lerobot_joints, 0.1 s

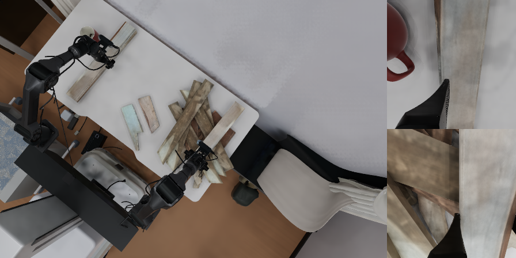R joints -11 125 -58 0 27 -7, 325 -364 72, -1 0 -100, -5 -100 0, 65. L joints 5 141 -101 2 53 1, 459 335 84, -1 1 -100, 1 -100 -1, 94. Camera 356 -325 1443, 7 5 -100, 59 -81 0
{"right_j1.pos": -11.3, "right_j2.pos": 124.5, "right_j3.pos": -58.1, "right_j4.pos": 0.5, "right_j5.pos": 27.4, "right_j6.pos": -7.0, "right_grip.pos": 65, "left_j1.pos": 4.6, "left_j2.pos": 141.0, "left_j3.pos": -100.9, "left_j4.pos": 2.4, "left_j5.pos": 53.0, "left_j6.pos": 0.8, "left_grip.pos": 94}

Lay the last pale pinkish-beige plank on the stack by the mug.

{"right_j1.pos": -8.7, "right_j2.pos": 116.8, "right_j3.pos": -57.1, "right_j4.pos": 0.4, "right_j5.pos": 33.7, "right_j6.pos": -4.9, "right_grip.pos": 24, "left_j1.pos": -2.0, "left_j2.pos": 136.3, "left_j3.pos": -94.6, "left_j4.pos": 2.0, "left_j5.pos": 52.0, "left_j6.pos": -8.6, "left_grip.pos": 95}
